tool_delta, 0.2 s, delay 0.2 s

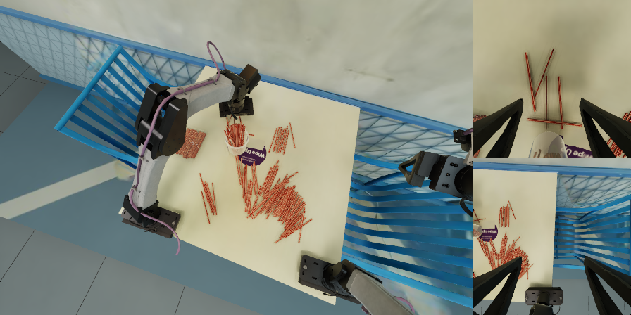R 421 381 118, 14 89 44, 96 -1 -29, 90. L -2 635 464, 0 95 32, 100 -2 7, 79. Camera 699, 0 93 38, 100 0 0

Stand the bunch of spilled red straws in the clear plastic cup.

R500500500 L499494531502499499501
